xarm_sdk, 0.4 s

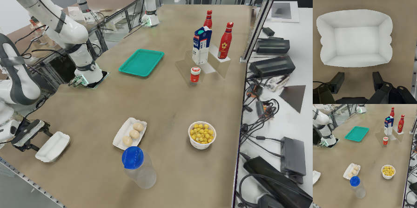R 514 108 20, 0 -1 -100, 100 -1 0, 65. Camera 539 841 642, -55 -34 -76, -41 91 -11
arm.set_servo_cartesian([514.2, 107.6, 19.8, -179.8, 0.4, 89.5])
arm.set_gripper_position(850)

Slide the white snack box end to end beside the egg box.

arm.set_servo_cartesian([511.6, 109.3, 20.3, -179.9, 0.3, 89.3])
